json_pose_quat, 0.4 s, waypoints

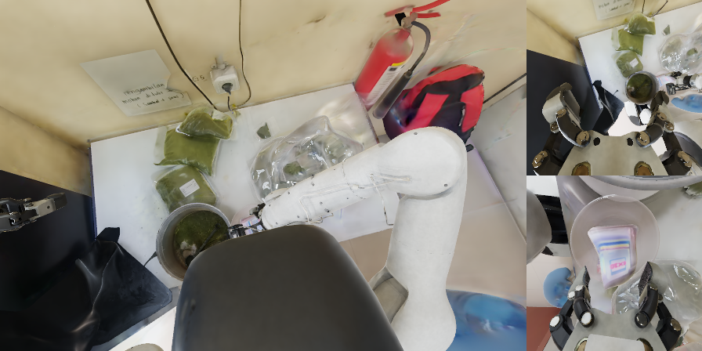R 252 -31 92, 2 25 -97, 99 10 5, 91. L 361 350 515, 54 -15 -83, -26 -97 1, 120. Camera 175 -18 951, 27 -7 -96, -25 -97 0
{"right": {"position": [0.252, -0.031, 0.092], "rotation": [0.078, -0.663, -0.738, -0.102], "gripper": 0.091}, "left": {"position": [0.361, 0.350, 0.515], "rotation": [0.044, 0.948, -0.123, 0.289], "gripper": 0.120}}

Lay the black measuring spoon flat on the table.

{"right": {"position": [0.249, 0.017, 0.174], "rotation": [0.091, -0.631, -0.764, -0.100], "gripper": 0.081}}
